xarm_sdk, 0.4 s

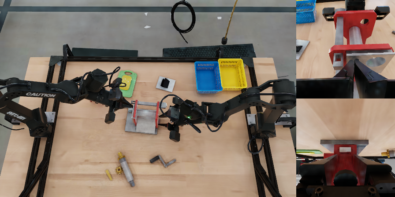R 39 -44 45, 9 81 -58, -99 11 0, 33. L 71 84 128, -9 -84 -53, -99 11 -1, 0. Camera -297 2 1028, 41 1 -91, 1 -100 -1
right.set_servo_cartesian([38.9, -43.8, 44.7, -179.8, 54.7, -96.2])
right.set_gripper_position(347)
left.set_servo_cartesian([71.4, 84.2, 128.1, -179.3, -57.8, -97.1])
left.set_gripper_position(0)

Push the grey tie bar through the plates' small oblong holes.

right.set_servo_cartesian([39.0, -39.9, 44.8, -179.9, 54.7, -96.2])
right.set_gripper_position(338)
